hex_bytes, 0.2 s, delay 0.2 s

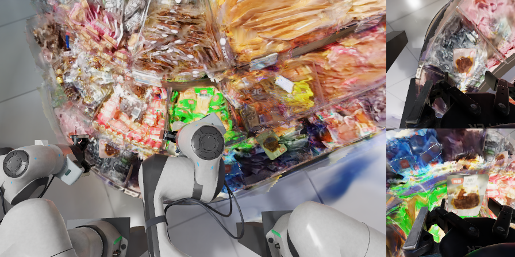R -34 889 228, -19 95 27, -96 -23 14, 88. L -366 1038 209, 22 94 26, -4 -26 96, 78. Camera 1852, 0 96 28, 100 0 0

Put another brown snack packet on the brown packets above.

8047FB8038038097FC43D8008008008008008001C9
